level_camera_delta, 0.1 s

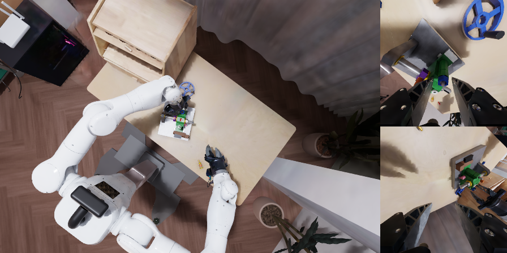R 120 1115 -59, -14 68 72, -79 -52 34, 52. L -47 1151 142, 19 94 -28, 83 0 56, 38. Camera 1280, 0 100 5, 100 0 0

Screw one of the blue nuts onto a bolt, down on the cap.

R500500500500500500499 L497499499500482500501
